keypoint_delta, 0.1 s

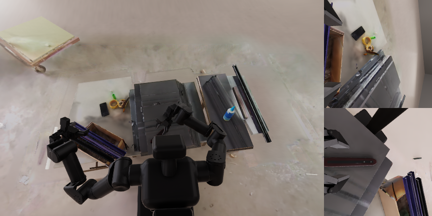R -5 1202 503, -40 82 -40, -71 0 70, 58. L -526 1060 476, 35 58 73, 91 -2 -42, 107. Camera 1265, 0 86 50, 100 0 0

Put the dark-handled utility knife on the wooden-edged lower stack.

R487529485493499502504499490
